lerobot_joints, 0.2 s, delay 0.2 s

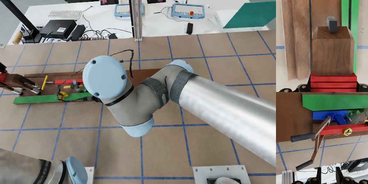R joints 128 -75 101 -157 -99 -147, 513 135 286, 60 27 -76, -12 96 25, 27. L joints -46 -117 -83 -68 91 134, 567 750 159, 0 1 -100, -100 1 0, 58. Camera 219 -14 696, 41 3 -91, -2 -100 -5
{"right_j1.pos": 127.5, "right_j2.pos": -74.5, "right_j3.pos": 101.2, "right_j4.pos": -157.1, "right_j5.pos": -99.0, "right_j6.pos": -147.4, "right_grip.pos": 31, "left_j1.pos": -45.5, "left_j2.pos": -117.1, "left_j3.pos": -83.3, "left_j4.pos": -68.0, "left_j5.pos": 90.6, "left_j6.pos": 134.3, "left_grip.pos": 66}

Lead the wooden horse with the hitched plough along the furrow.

{"right_j1.pos": 127.5, "right_j2.pos": -74.5, "right_j3.pos": 101.2, "right_j4.pos": -157.1, "right_j5.pos": -99.0, "right_j6.pos": -147.4, "right_grip.pos": 30, "left_j1.pos": -45.5, "left_j2.pos": -117.1, "left_j3.pos": -83.6, "left_j4.pos": -67.6, "left_j5.pos": 90.5, "left_j6.pos": 134.4, "left_grip.pos": 96}
